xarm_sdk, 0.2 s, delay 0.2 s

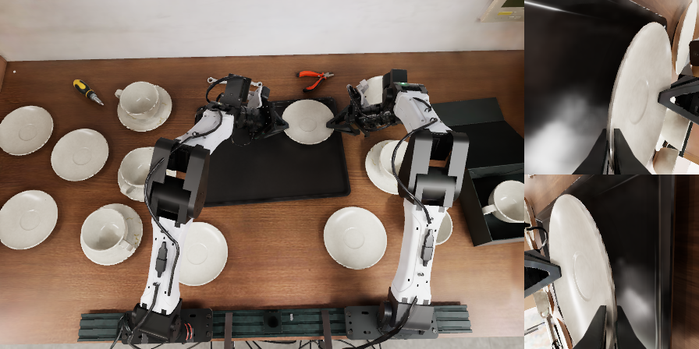R 503 -163 34, 11 80 -59, -7 -58 -81, 6. L 503 -34 36, 14 -80 -59, 9 -58 81, 5. Camera 31 24 920, 35 1 -94, -2 -100 -1
right.set_servo_cartesian([502.8, -162.9, 34.3, -125.8, -0.2, -7.6])
right.set_gripper_position(53)
left.set_servo_cartesian([503.1, -33.6, 35.7, 125.9, -0.4, 9.4])
left.set_gripper_position(42)

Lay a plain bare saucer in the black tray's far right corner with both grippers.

right.set_servo_cartesian([502.5, -161.8, 26.5, -126.0, -0.1, -7.7])
right.set_gripper_position(0)
left.set_servo_cartesian([501.9, -34.6, 26.0, 126.5, 0.3, 9.4])
left.set_gripper_position(0)
